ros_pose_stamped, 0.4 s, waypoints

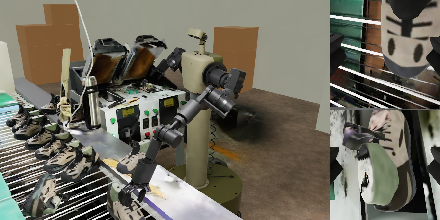R 44 -855 257, 50 -42 -75, -86 -17 -48, 77. L 640 650 95, 40 2 -92, -84 -39 -38, 75. Camera 863 1675 897, -32 -88 -34, -94 34 0
right_pose: {position: {x: 0.0436, y: -0.8545, z: 0.2568}, orientation: {x: -0.682, y: 0.642, z: -0.350, w: 0.020}}
right_gripper: {position: 0.0774}
left_pose: {position: {x: 0.6396, y: 0.6498, z: 0.0946}, orientation: {x: -0.816, y: 0.540, z: -0.166, w: 0.121}}
left_gripper: {position: 0.0750}

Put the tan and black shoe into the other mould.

right_pose: {position: {x: 0.0435, y: -0.8548, z: 0.2568}, orientation: {x: -0.682, y: 0.642, z: -0.350, w: 0.020}}
right_gripper: {position: 0.0776}
left_pose: {position: {x: 0.6334, y: 0.5820, z: 0.1319}, orientation: {x: -0.793, y: 0.578, z: -0.191, w: 0.039}}
left_gripper: {position: 0.0773}
